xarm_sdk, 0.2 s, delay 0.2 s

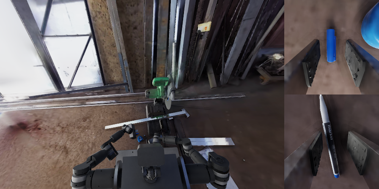R 349 -102 21, 6 2 -100, 29 -96 0, 32. L 469 113 26, 12 -34 -93, -99 -15 -7, 32. Camera -47 22 1396, 64 0 -77, -4 -100 -3
right.set_servo_cartesian([349.3, -101.9, 21.0, 180.0, -3.3, 17.0])
right.set_gripper_position(312)
left.set_servo_cartesian([468.7, 113.3, 26.0, -175.7, -20.6, -83.0])
left.set_gripper_position(312)

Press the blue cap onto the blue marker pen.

right.set_servo_cartesian([349.4, -101.4, 18.4, 180.3, -3.3, 17.1])
right.set_gripper_position(298)
left.set_servo_cartesian([468.9, 114.4, 22.9, -175.6, -20.5, -82.9])
left.set_gripper_position(304)
